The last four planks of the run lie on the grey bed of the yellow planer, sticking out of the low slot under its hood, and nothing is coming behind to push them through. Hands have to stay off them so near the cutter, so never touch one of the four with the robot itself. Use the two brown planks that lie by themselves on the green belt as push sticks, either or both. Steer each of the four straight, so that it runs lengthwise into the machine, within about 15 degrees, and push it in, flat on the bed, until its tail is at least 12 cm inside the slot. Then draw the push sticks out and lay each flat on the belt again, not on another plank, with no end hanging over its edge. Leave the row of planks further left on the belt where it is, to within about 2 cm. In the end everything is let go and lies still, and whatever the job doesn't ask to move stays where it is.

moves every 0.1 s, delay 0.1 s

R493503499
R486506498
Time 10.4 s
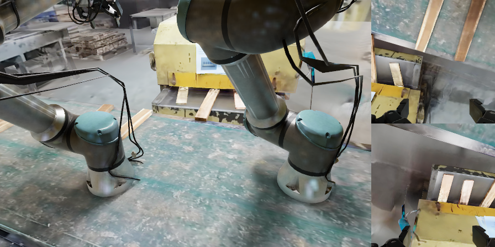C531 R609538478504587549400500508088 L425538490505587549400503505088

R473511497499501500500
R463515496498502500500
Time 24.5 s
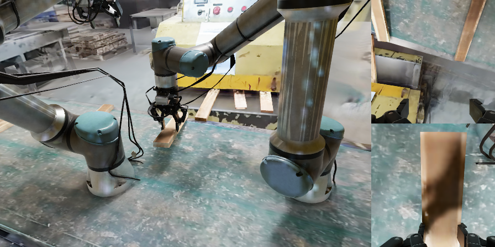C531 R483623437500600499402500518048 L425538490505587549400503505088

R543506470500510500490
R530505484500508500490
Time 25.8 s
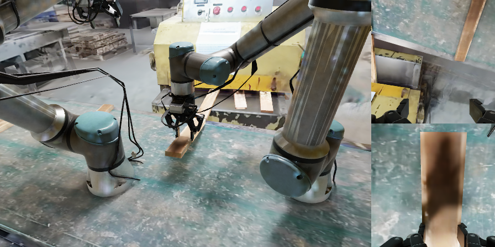C531 R496625429499600499404500528048 L425538490505587549400503505088

R511505535
R512504537500499500490
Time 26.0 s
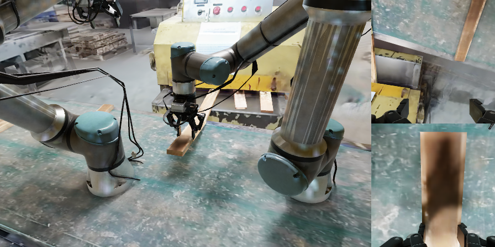C531 R497626432500600499404500528048 L425538490505587549400503505088

R515504542
R517505547
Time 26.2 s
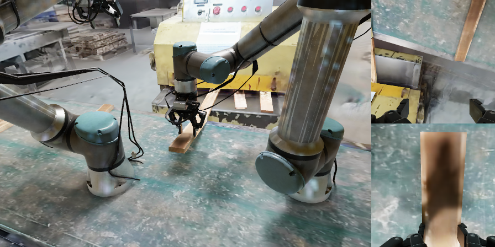C531 R498626437500600499404500528048 L425538490505587549400503505088

R521504558500498500490
R525503567
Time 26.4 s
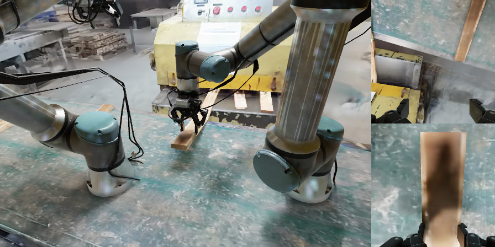C531 R500627442499600499404500527048 L425538490505587549400503505088

R527502574500497500490
R529501579
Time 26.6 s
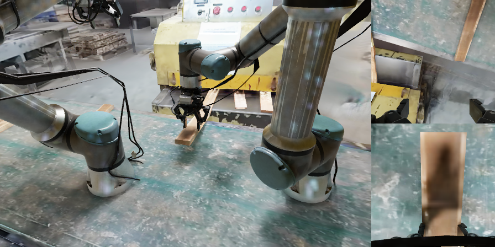C531 R503627449499600499404500527048 L425538490505587549400503505088

R530503581501498499490
R530505582502498499490
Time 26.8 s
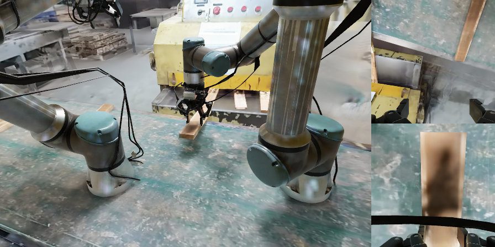C531 R506627459499600499403500526048 L425538490505587549400503505088

R529507583503498498490
R527509584504498498490
